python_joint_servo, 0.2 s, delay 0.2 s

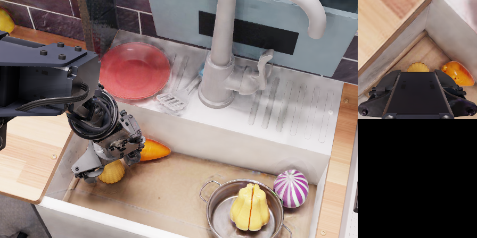R joints 1 38 31 46 16 -88, 309 31 -66, 17 19 -97, 71 -71 -1, 48. Camera 2 -163 615, 51 16 -85, 30 -96 0
arm.servo_j([0.011, 0.656, 0.536, 0.797, 0.283, -1.531])
arm.gripper.move(0.048)

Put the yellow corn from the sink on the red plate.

arm.servo_j([0.011, 0.694, 0.521, 0.858, 0.268, -1.601])
arm.gripper.move(0.022)
